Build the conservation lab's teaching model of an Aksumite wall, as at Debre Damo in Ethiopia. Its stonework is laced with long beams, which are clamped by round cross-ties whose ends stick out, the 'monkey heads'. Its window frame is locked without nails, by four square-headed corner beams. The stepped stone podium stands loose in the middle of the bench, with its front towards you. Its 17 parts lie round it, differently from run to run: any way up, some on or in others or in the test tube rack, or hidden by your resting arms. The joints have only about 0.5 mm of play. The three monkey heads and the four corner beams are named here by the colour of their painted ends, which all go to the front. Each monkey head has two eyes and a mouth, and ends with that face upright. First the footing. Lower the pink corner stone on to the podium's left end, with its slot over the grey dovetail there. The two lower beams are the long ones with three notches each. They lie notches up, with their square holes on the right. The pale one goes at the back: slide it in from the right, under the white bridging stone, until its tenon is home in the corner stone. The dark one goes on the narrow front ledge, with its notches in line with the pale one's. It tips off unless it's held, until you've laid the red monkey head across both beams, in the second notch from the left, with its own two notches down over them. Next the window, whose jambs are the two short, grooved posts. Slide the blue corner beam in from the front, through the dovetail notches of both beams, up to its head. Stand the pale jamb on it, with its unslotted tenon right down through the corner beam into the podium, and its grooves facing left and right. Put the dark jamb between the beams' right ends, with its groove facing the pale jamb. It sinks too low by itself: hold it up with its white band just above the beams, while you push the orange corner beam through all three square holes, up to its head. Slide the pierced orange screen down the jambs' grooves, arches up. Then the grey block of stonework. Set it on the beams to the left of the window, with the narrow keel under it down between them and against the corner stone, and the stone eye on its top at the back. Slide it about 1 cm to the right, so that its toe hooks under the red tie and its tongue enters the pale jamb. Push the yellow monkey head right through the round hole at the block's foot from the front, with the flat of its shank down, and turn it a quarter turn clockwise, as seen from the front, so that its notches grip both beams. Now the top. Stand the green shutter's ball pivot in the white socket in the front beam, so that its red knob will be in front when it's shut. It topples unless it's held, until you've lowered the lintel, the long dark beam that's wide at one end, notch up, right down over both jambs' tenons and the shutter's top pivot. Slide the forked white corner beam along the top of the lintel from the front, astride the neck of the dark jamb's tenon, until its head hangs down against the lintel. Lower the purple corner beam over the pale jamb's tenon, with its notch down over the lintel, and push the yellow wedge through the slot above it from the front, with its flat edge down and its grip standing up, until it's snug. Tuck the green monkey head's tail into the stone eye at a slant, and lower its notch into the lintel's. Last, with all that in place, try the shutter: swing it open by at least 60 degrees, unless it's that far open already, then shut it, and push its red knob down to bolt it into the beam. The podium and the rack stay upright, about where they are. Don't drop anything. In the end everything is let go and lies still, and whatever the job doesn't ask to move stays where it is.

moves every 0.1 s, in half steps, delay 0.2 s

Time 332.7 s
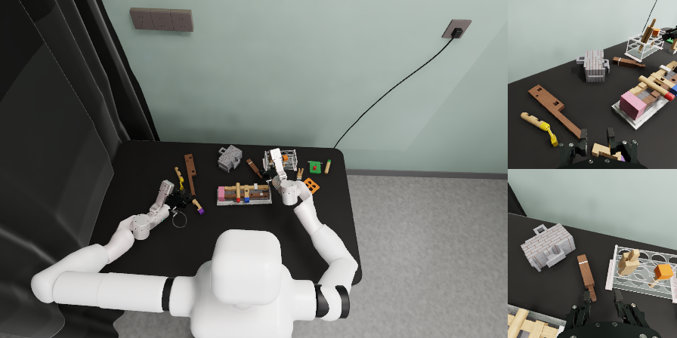C557 R527790442471555578594501534033e592769326 L437790405546543578586500449028e372720295

R518504529499494498500
R526502533502498499500
R517504525500496500500
R513504520
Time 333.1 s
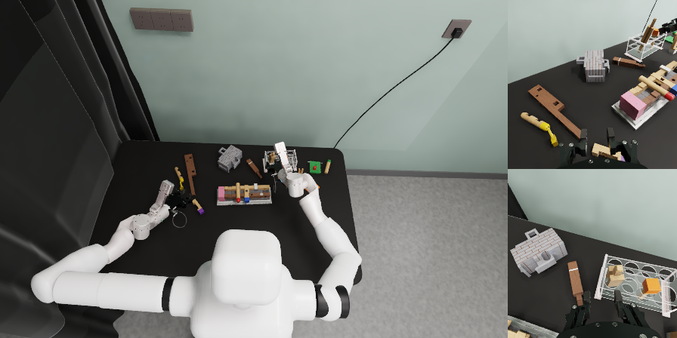C557 R531790448469555577593500537033e594765330 L437790405546543578586500449028e372720295

R514500517
R511500514500498497500
R510502515
R512502516500498500500
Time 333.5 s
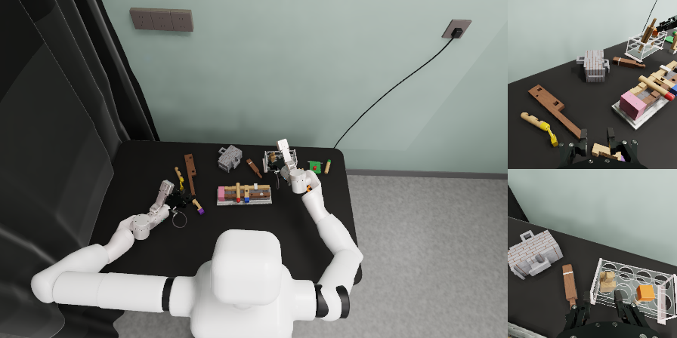C557 R533790452467556576592500539033e594762333 L437790405546543578586500449028e372720295

R510502513
R509502508
R504502505
R501500502
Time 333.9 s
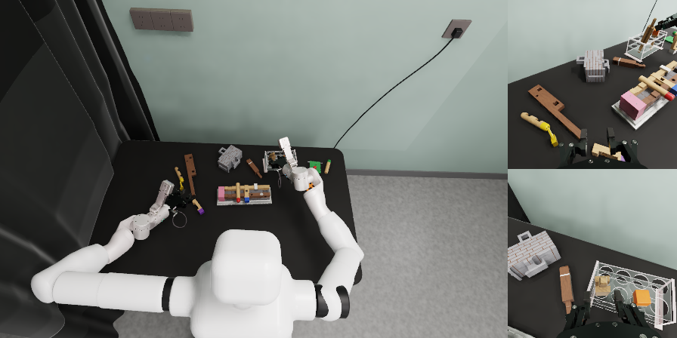C557 R534790454466556576591500540033e594761334 L437790405546543578586500449028e372720295

hold
hold
R496508511
R490516520
R490516516
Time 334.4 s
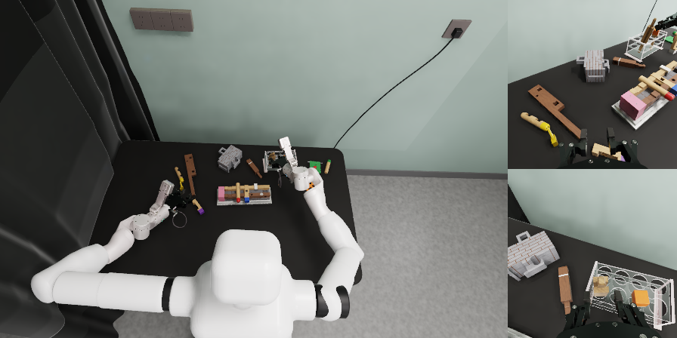C557 R535791455467556576592500540033e594760335 L437790405546543578586500449028e372720295

R493512513
R493510513
R494510512499500498500
R496506508
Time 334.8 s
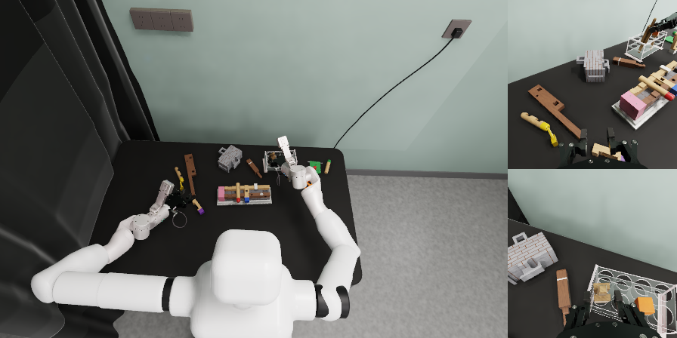C557 R533793458467556576592500540033e591760337 L437790405546543578586500449028e372720295

R496506508
R496508511
R494508512
R496504508
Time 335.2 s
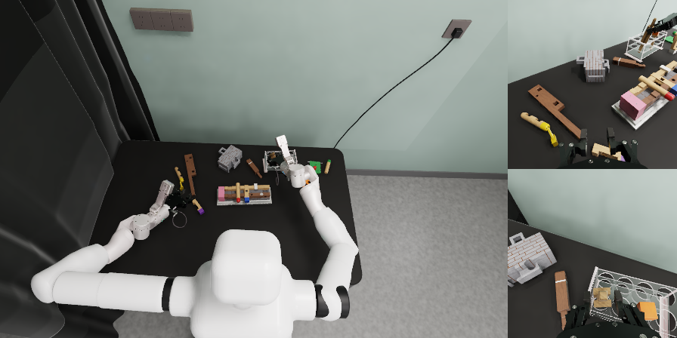C557 R532795460467556576592500540033e590759338 L437790405546543578586500449028e372720295

R497502502500498500467
R498502501500498500467
R501502502500500500479
R503500500502502499479
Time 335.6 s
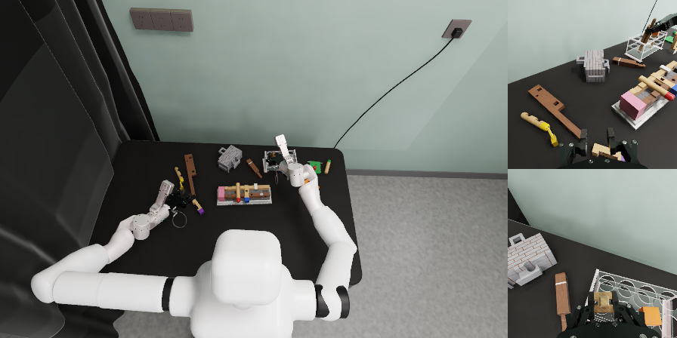C557 R531795461466556575591500541022e588759339 L437790405546543578586500449028e372720295

R502500499502502499479
hold
hold
hold
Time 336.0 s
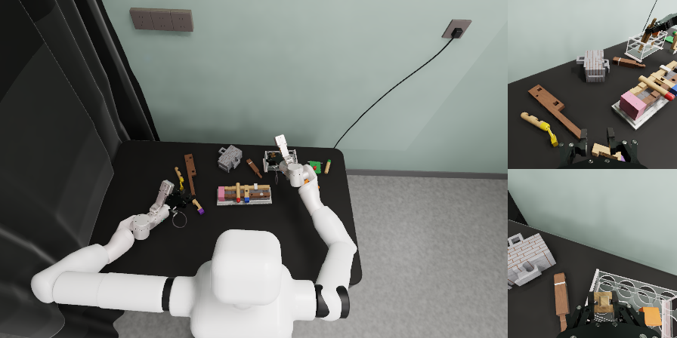C557 R532795461467556576591499540022e588759339 L437790405546543578586500449028e372720295

hold
R502492499 L529494488491506492509
R502482496 L555486477482510484509
R502476499 L558478480485508484506
R503464498 L558476480486508483500
R503454495 L567478475482510481500
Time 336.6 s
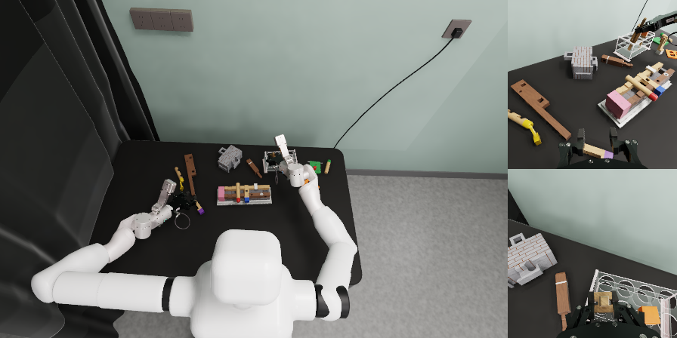C557 R531794460467556576591499541022e589759339 L443790402552546572584489446036e372720295

R505452496 L561478477485510484500
R503454495 L562478479486510483500
R505452493 L567478475481512479500
R502454496 L560480479484510482500
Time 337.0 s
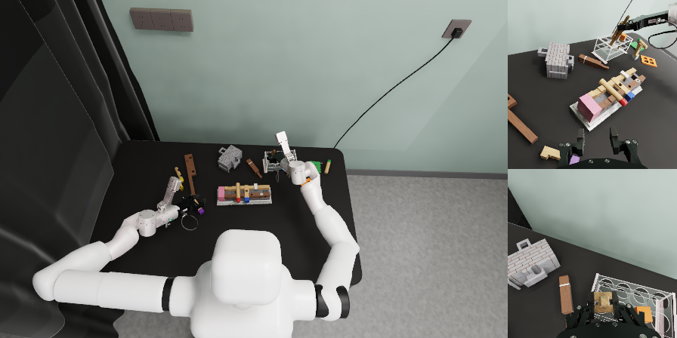C557 R532786459467557576591499540022e591758339 L456786396563547562577470444036e372720297

R492460481505488506490 L558480480485508481500
R480464462507476512490 L567480475483510475500
R490478467506480508490 L554484481488508481500
R487482464507478509490 L552488482485508481500
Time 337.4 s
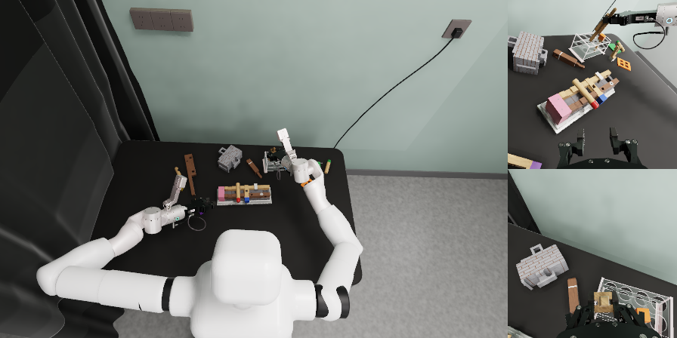C557 R530778456460554575589502546022e594757338 L467784392572545552569454444036e373721300

R477476455510472513490 L563488476480508475500
R490486467505482506490 L546492481488506481500
R486484466506480508490 L546490481487506480500
R474474451508472514490 L558484477481506472500
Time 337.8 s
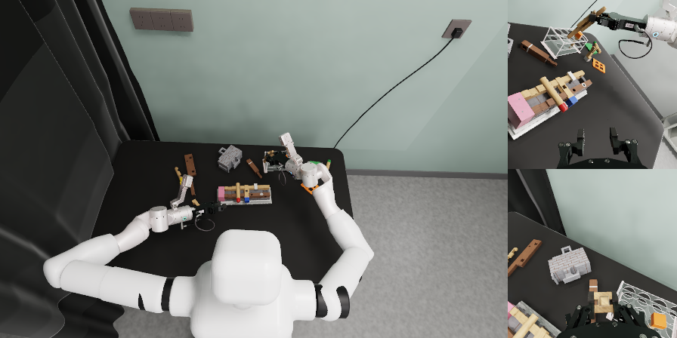C557 R526773447443545569579505562022e602755332 L479781387582538543557437447036e374723306

R490486467506482508490 L542490482488506481500
R487486467506482508490 L536488484488504481500
R476476453509472511490 L545478483482504471500
R475472446510468513490 L553470476481506466500e510530520
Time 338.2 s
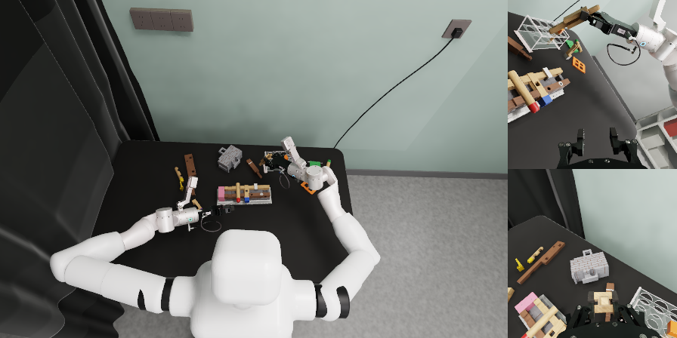C557 R522768439429536560567508574022e606754329 L488777384589528537544424453036e376726310

R476472447510468515490 L547470478480506468500e511530517
R476472447510468515490 L541468481480504465500
R476474447510470515490 L536466484480504465500
R476474447510470515490 L530466489481502466500
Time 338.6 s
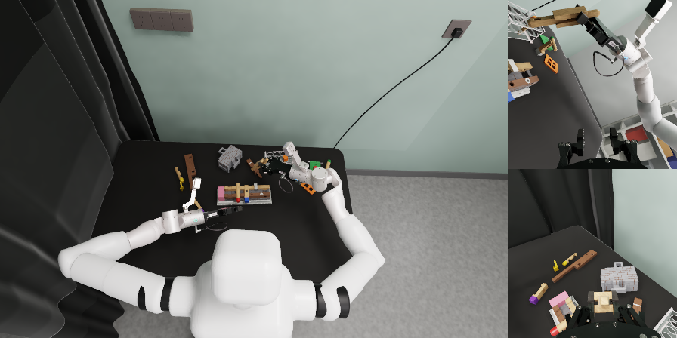C557 R516761427413524542545508589022e608754328 L498771379595510530521409463036e378730314

R476474447510468515490 L527466492483502465500
R474472447510468515490 L520470497482500464500
R472470448510468515490 L514472502482500464500
R472468448510468515490 L509474508483500465500
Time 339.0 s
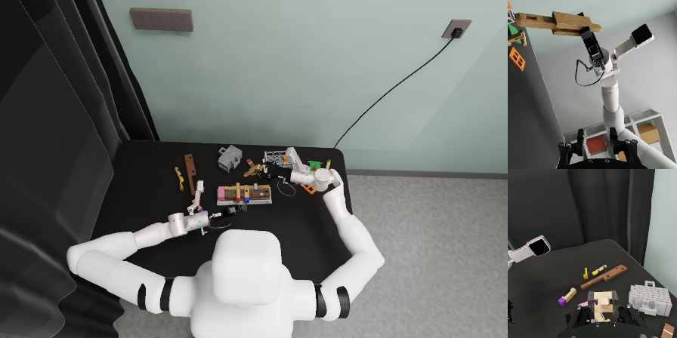C557 R511756417404512524525505597022e608754328 L502764377595492529499403474036e380734317

R472468448510468515490 L506476513483500465500
R483480472505482509490 L502482522484498464500e524550504
R495494497 L497488528484496464500e527558502
L491498543482494464500
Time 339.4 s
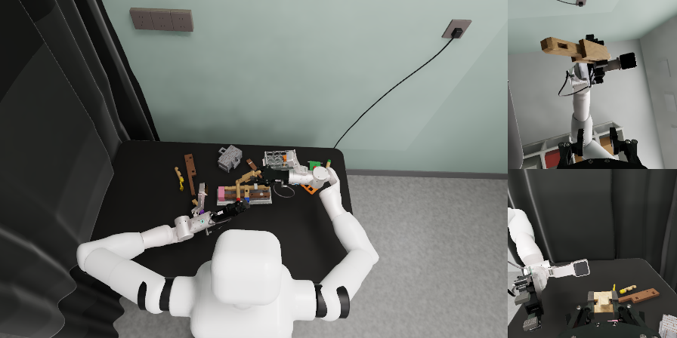C557 R506750406400501502502500600022e604755331 L504757380589468532471405487036e385742320

L490504551484496464500
L489510557487496467500
L489514554489496473500e543560497
L490512546491496479500e539560485
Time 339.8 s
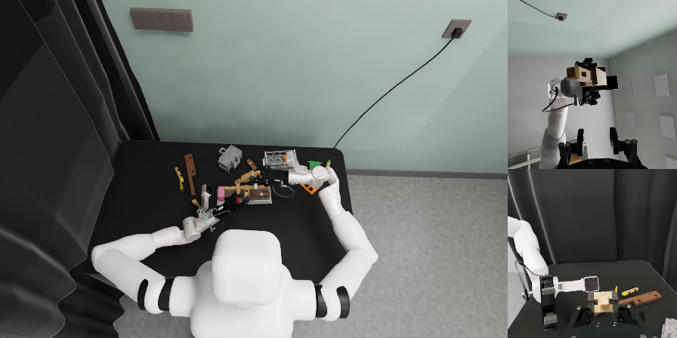C557 R506750406400501502502500600022e604755331 L501757388579452538450414496036e390751322

Re508488504 L493510526493496488500
Re508486504 L493506521494496489500
L493504523494498487500
L496504524496498488500e528538483
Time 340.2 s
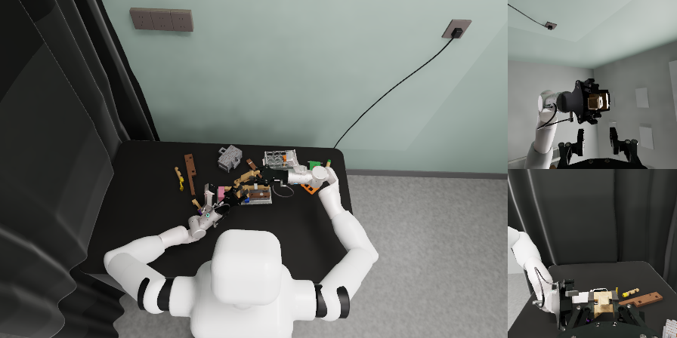C557 R506750406400501502502500600022e604754332 L499759396571444543438421499036e398761321

L495504519495498491500e526540475
L491504517495496491500
L495504517497498492500
L497502515497498492500
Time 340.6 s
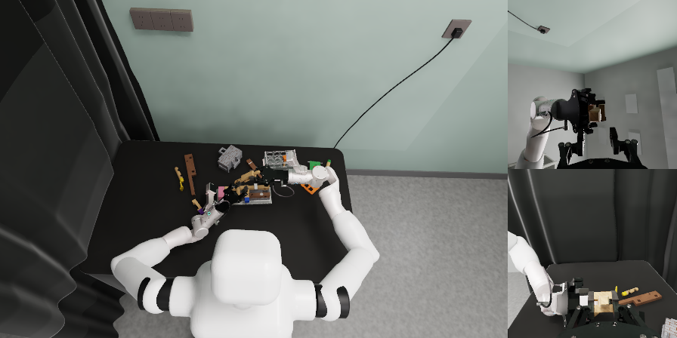C557 R506750406400501502502500600022e605753332 L499760400567441546433425501036e401766319

L497502515497498492500e525530480
Re505488503 L497500510e526532475
Re505488503 L495502507
L497500502
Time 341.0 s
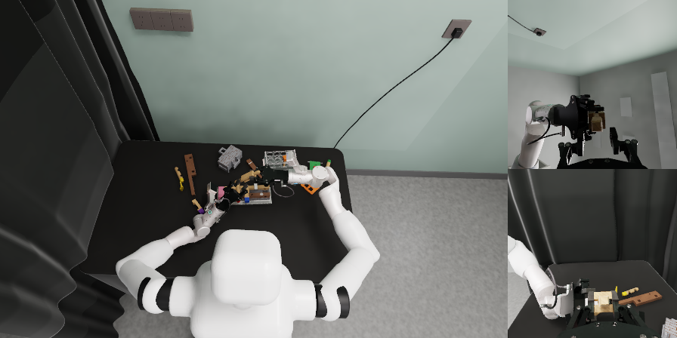C557 R506750406400500502502500600022e605753332 L498760403563439547430429502036e405769317

hold
hold
hold
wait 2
L512490509
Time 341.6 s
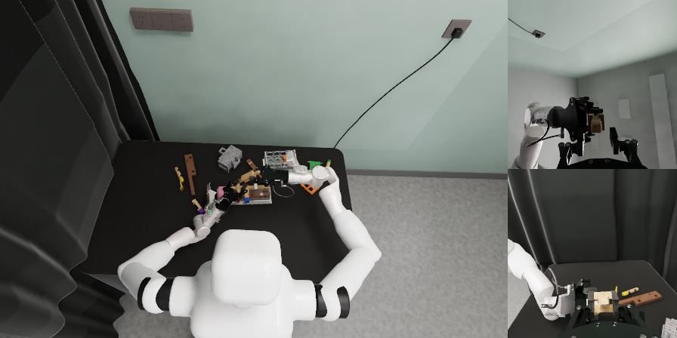C557 R506750406400501502502500600022e605752332 L498760403563439548430429502036e406771316

L522480515
L523472520500500497500e530520499
L520472520e534524491
L515480516
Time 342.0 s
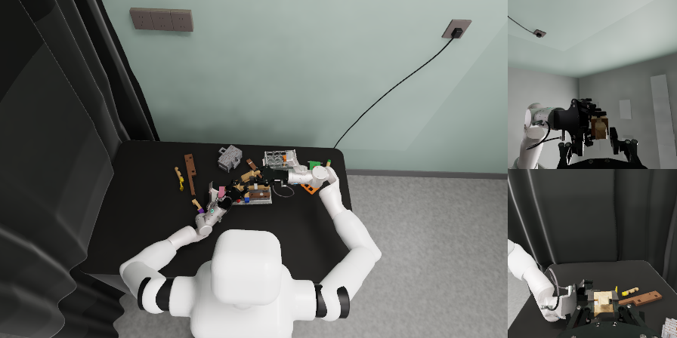C557 R506750406400501502502500600022e606752332 L501757405564439547430429502036e408772317

L511484514
L507490509500498500464
L501494507502498499464e512510493
L500498503500500500476e511510491
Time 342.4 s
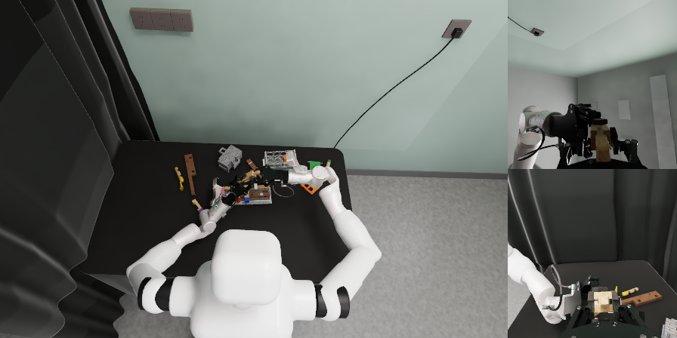C557 R506750406400501502502500600022e606752332 L504754407562438548429430502024e412775316

L500500500499500498477
L500500500500500500477
L500500500500500500477
hold
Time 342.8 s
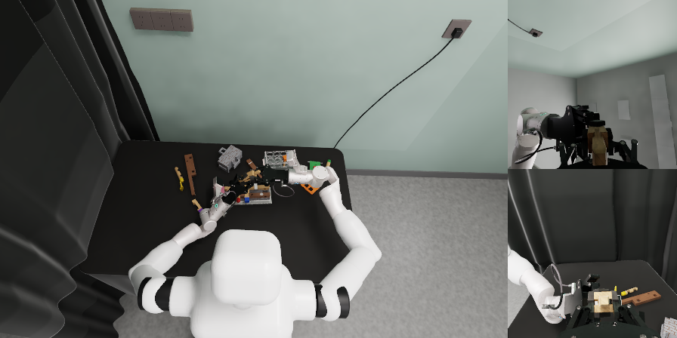C557 R506750406400501502502500600022e606752332 L504754408562438548429430502023e414776315

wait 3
R499500498500500500514
R499500498500500500512
R499500498500500500510
hold
hold
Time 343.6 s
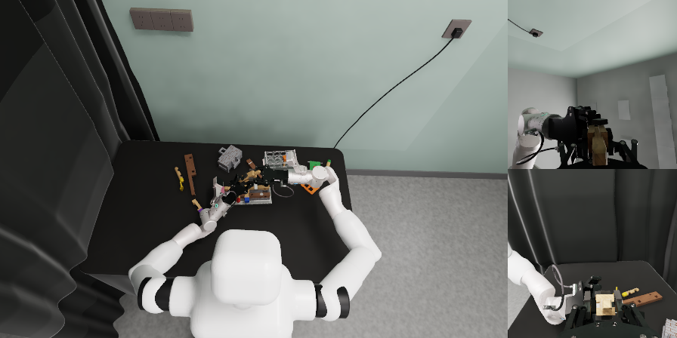C557 R505750406400500502502500600033e606752332 L504754408562438548429430502024e414776315

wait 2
R514500502
R526500500
R530500502
R517500502
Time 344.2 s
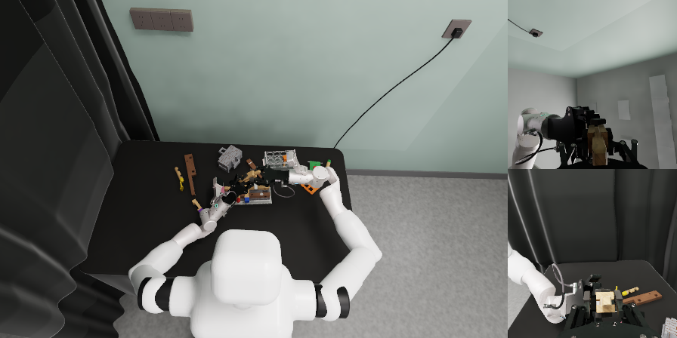C557 R507750406400501502502500600033e606752332 L504754408562438548429430502024e414776315

R514498502
R516498500
R517498502
R516498500
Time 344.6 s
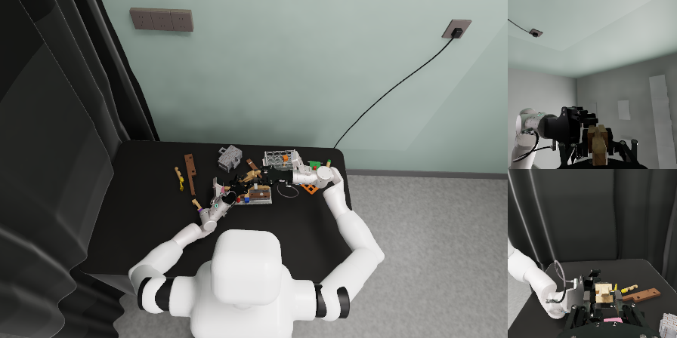C557 R511750406400501502502500600033e608751331 L504754408562438548429430502024e414776315

R516498500e512484499
R516500500e511484501
R508504501
hold
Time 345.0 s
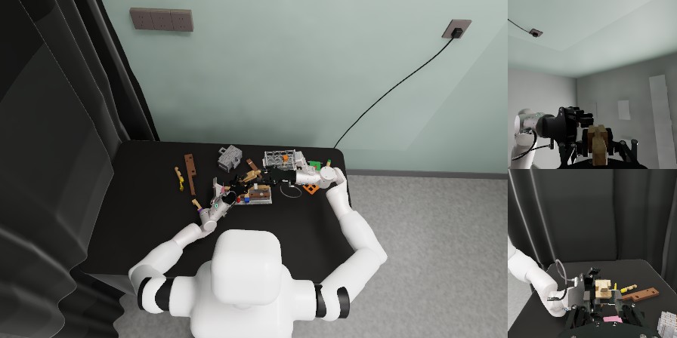C557 R514750406400500502502500600033e609750330 L504754408562438548429430502024e414776315

hold
hold
R523518500498514494500 L500508503511504511490
R544540498494528489500 L501514504523508523490
R558552490492534486500 L497518512525508529490
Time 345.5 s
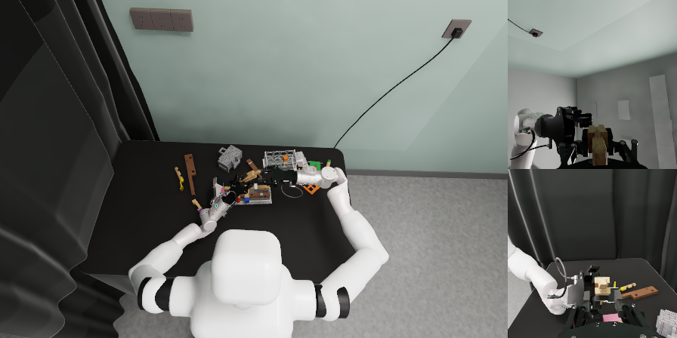C557 R515751406400502506506500600033e613748327 L505755407565438545431428501024e413775317

R556552487492534486500 L497518512525510529490e500482533
R556552487492534486500 L497518510527510527490e502482534
R554554488490534487500 L496516514525508526490
R530532489494518492500 L499508511515504516490
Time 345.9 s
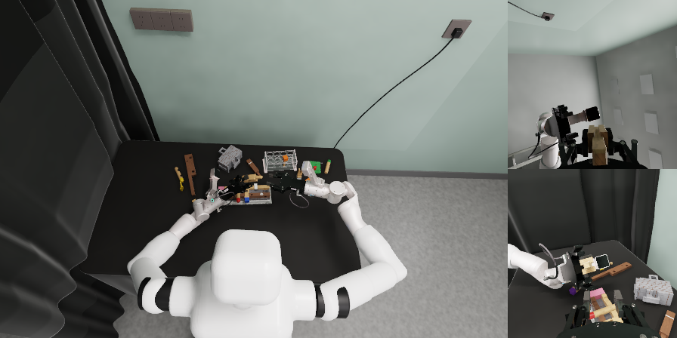C557 R527761406406512532532504595033e622745314 L504759408579446528446416490024e413771323

R530530489494518492500 L497508510515504516490
R543538494494528489500 L501518504523508525490
R533532490495518491500 L497510510515506516490
R530532489494518492500 L496508511515506516490
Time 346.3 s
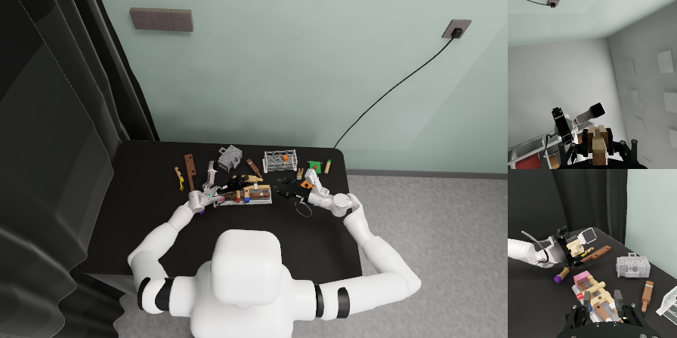C557 R535768405413519545547505588033e627741305 L505761409586453518456412482024e413768328

R543542494494530489500 L502520506523508525490
R530534489494520492500 L499506508515504516490
R527534486492518493500 L499506508515506516490
R545542493491528489500 L499518506521508524490
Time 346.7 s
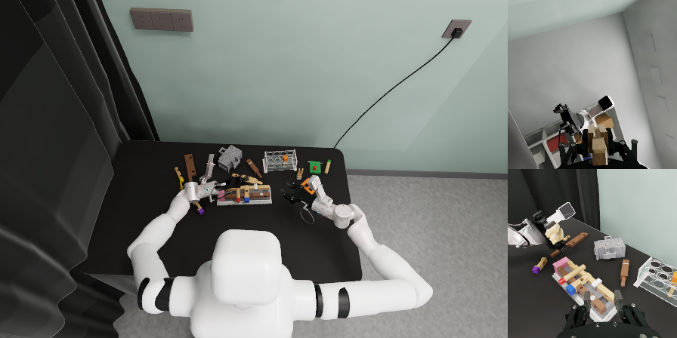C557 R543774405424526559562504578033e630735298 L504763410593464508467410472024e413763334

R531534488494518492500 L500506510515504516490
R529534488494518492500 L499506508518506516490
R543542494493530488500 L501518504524510524490
R527532489494520492500 L500506510515504516490
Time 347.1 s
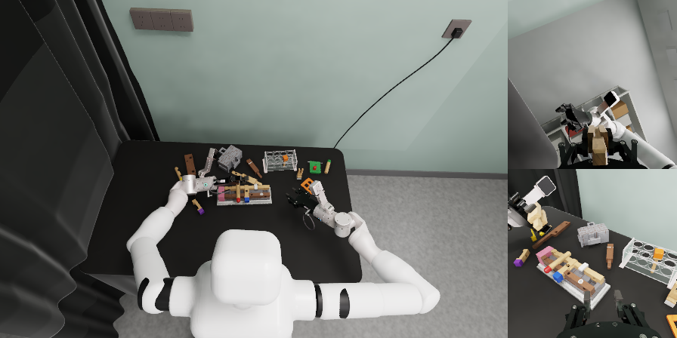C557 R551781404437533570575503566033e632730294 L504767410597477499478410462024e413758339

R526534487494518492500 L502506509515504516490
R545544493494528489500 L499518506523510523490
R527534489494518492500 L499514511528510526490
R503512490 L501514512528510529490
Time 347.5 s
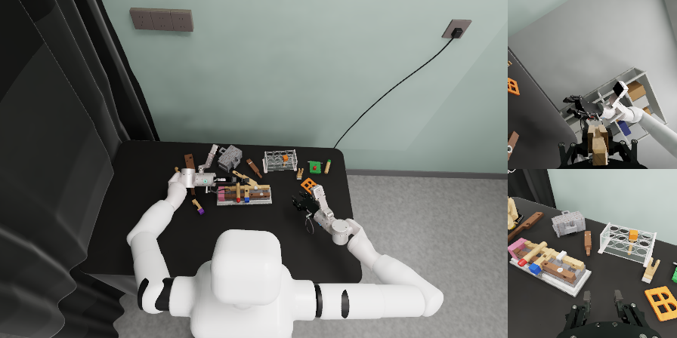C557 R558788403452539578585500553033e632728292 L504769411599490493487413453024e414753343

L499516508528510529490
L500514510528510526490
L499516508527510527490
L499516508527512527490
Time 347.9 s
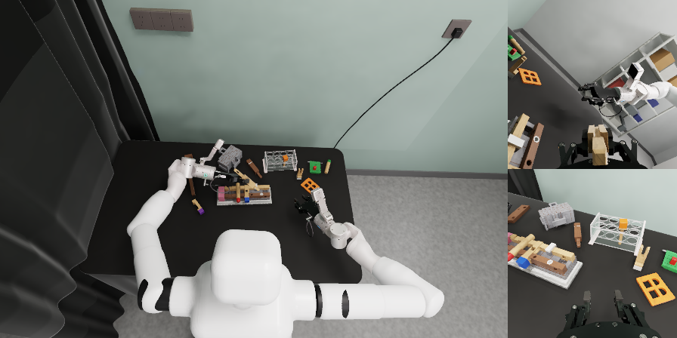C557 R560791402456542580587499548033e633728292 L504773413598512485500422437024e416746348

L500514510528512526490
L500514510528510526490
L499516508528510529490
L499514506528512529490
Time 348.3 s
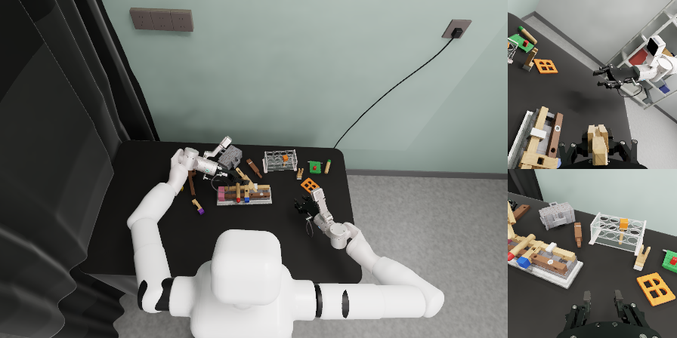C557 R560791402456542579587499549033e633728292 L504777414593533482508437423024e417740352

L497514510527512527490
L499516508528512526490
L501516507528512526490e497458510
L499514506527512527490e497456510
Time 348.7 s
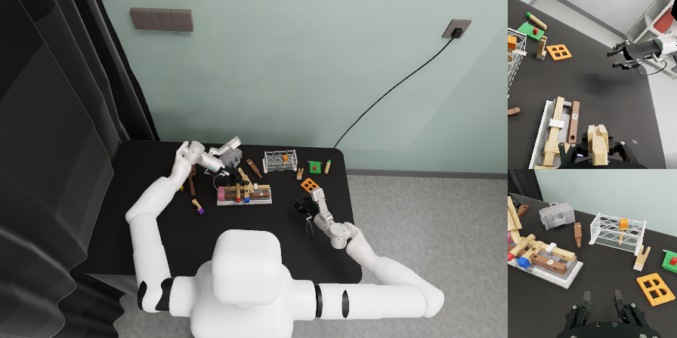C557 R560791402456542579587499549033e633728292 L503782416581557485513457411024e417733354

L495516509528510529490
L496516508528512529490
L498516507527512527490
L501514507527512527490
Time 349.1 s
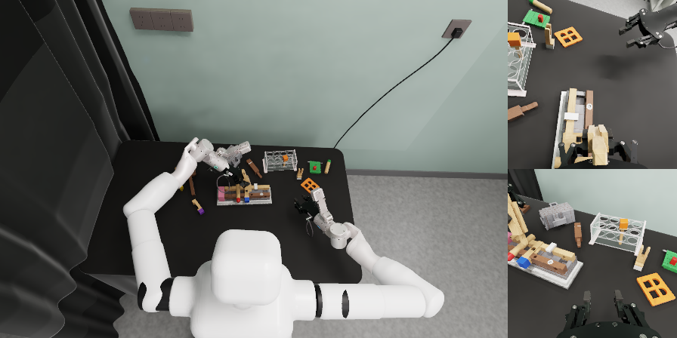C557 R560791402456542579587499549033e633728292 L503785418568572491513475404024e417727355

L501518504524510524490
L501518502518508519490
L498516501514506514490
L501514502508504507490
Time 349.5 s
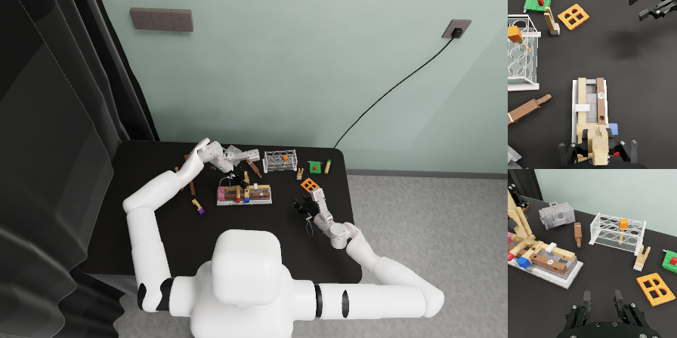C557 R560791402456542579587499549033e633728292 L502789419554584500509494401024e418723356

L502514499
L500516500
L500520500
L498514501
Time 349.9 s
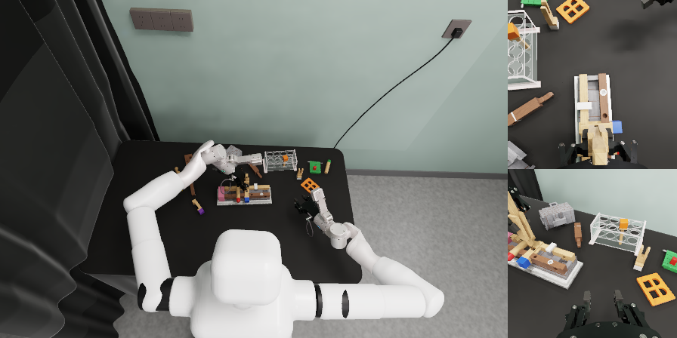C557 R560791402456542579587499549033e633728292 L502791419550586503507499400024e418722356

L498508501
L500504500
hold
hold
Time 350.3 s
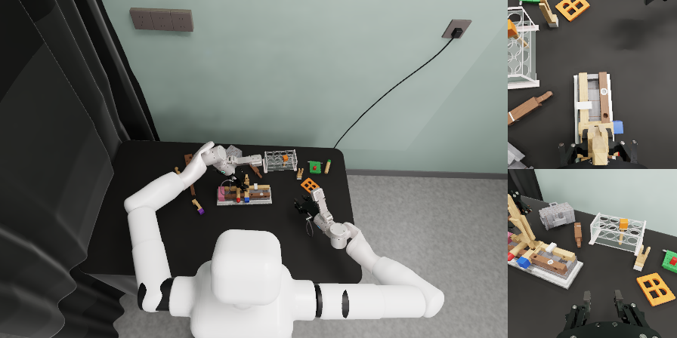C557 R560791402456542579587499549033e633728292 L502793420550586503507499400024e418723356

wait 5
L500504500501500502509
L501510502
L500512500
L498512501
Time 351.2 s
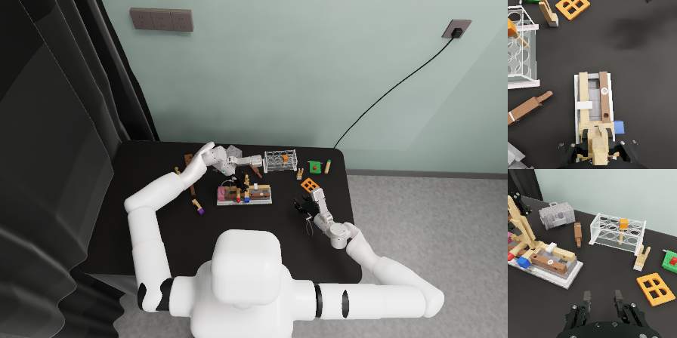C557 R560791402456542579587499549033e633728292 L502794420550587503507500400024e418723356

L497512502
L500512503
L498508501
L498502501
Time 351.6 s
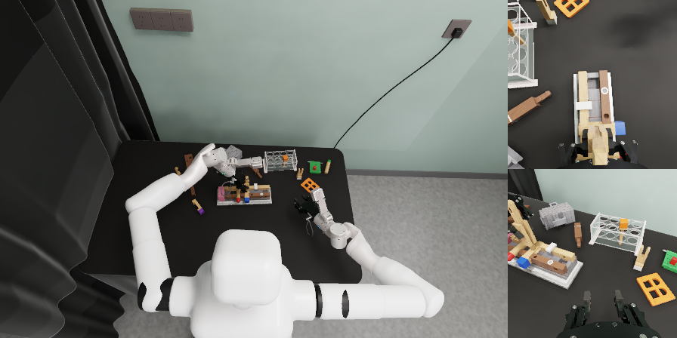C557 R560791402456542579587499549033e633728292 L503796420550587503507500400024e419725356

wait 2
L498502501
L498504501
L498508501
L498508501
L500508500
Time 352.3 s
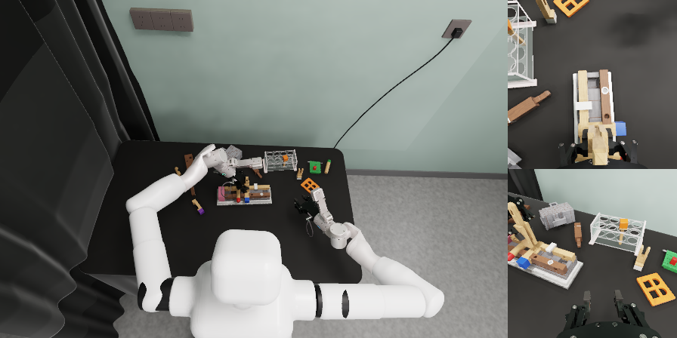C557 R560791402456542579587499549033e633728292 L503797420550587503507500400024e419725356

L500508500
L500510500
L500510500
L500510500
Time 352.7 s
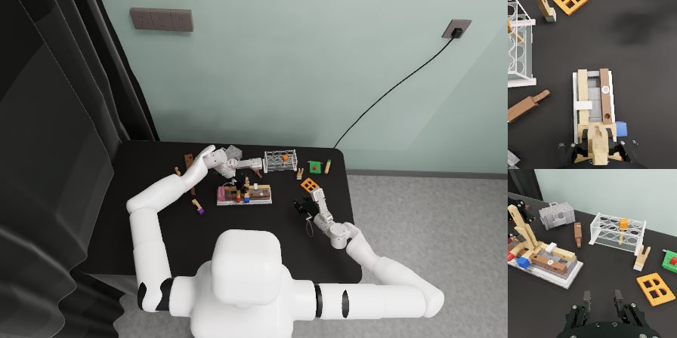C557 R560791402456542579587499549033e633728292 L502799420550587503507500400024e419726356

L500508500
L500508500
L500508500
L500508500
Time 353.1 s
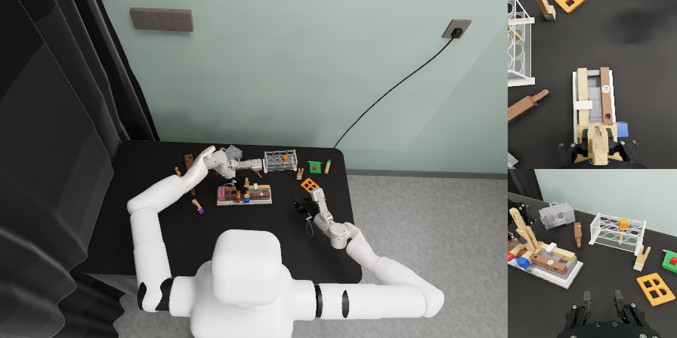C557 R560791402456542579587499549033e633728292 L502800420550587503507500400024e420726356

L500506500
L500506500
L500506500
L500504500
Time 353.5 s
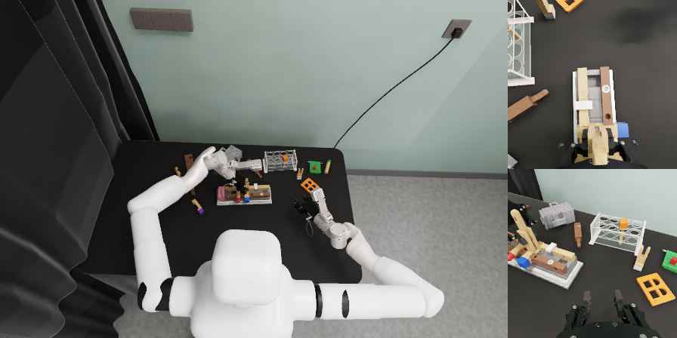C557 R560791402456542579587499549033e633728292 L502801420550587503507500400024e420727356

L500504500
L499504498
L499504498
L499504498
L499504498
L499504498
L499504498
L499504498
L499504498
L499504498
L499504498500500503514
L499504498500500503510
L502500499500500500506
hold
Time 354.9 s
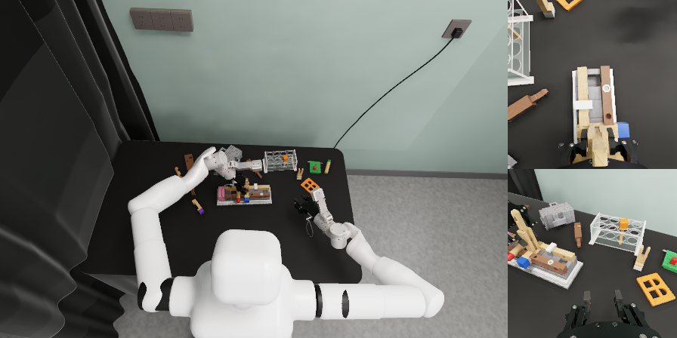C557 R560791402456542579587499549033e633728292 L502802420549587503507500400034e420727356

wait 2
L493486501
L487476500
L484470502
L484468502
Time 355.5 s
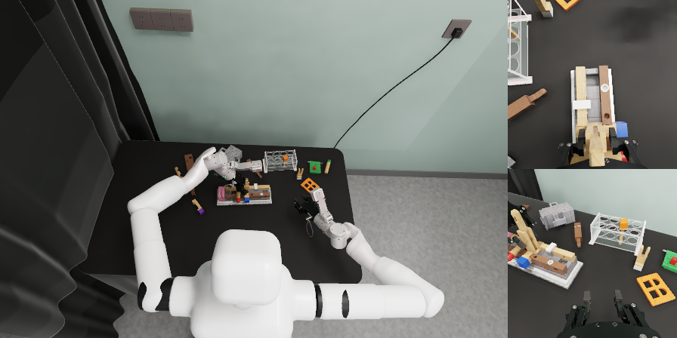C557 R560791402456542579587499549033e633728292 L502801419549587503506500400034e419727356

L484468502
L484468502
L491480502
L497492502
